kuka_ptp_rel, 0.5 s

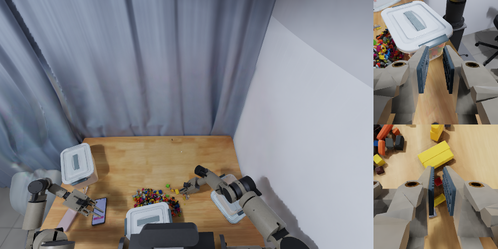R joints -16 113 82 21 -131 -44 90, 474 -32 19, 9 58 -81, 99 -15 1, 9. L joints -110 -48 85 -103 -113 118 67, 265 407 231, -30 -79 -54, -94 35 -1, 16. Camera -84 -34 1258, 70 -3 -71, -3 -100 2

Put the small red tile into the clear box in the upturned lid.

R: PTP_REL {A1 10.88, A2 0.14, A3 2.15, A4 9.96, A5 1.93, A6 -1.43, A7 -0.58}
R: GRIP(2.9)
L: GRIP(15.9)
